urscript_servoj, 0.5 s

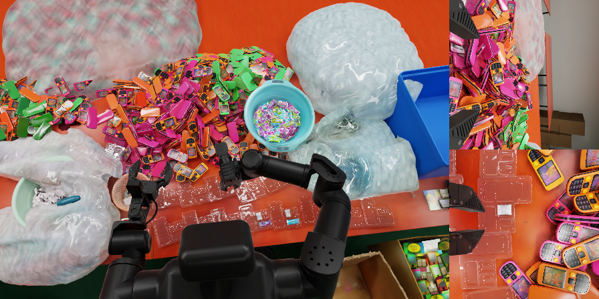R joints -60 -35 82 -99 -145 31 -79, 368 -68 82, 0 0 -100, 14 -99 0, 31. L joints 23 11 7 -135 10 31 -7, 477 227 214, 95 -14 -26, -15 -99 -1, 108. Camera 28 -31 1261, 40 -2 -92, -10 -99 -2
servoj([-1.0543, -0.6043, 1.4282, -1.7293, -2.5266, 0.5396, -1.3767]) # right
rq_move(183) # right
servoj([0.4053, 0.1860, 0.1150, -2.3486, 0.1743, 0.5338, -0.1146]) # left
rq_move(0) # left

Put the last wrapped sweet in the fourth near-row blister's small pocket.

servoj([-1.1147, -0.4513, 1.5096, -1.4833, -2.4994, 0.5800, -1.2657]) # right
rq_move(185) # right
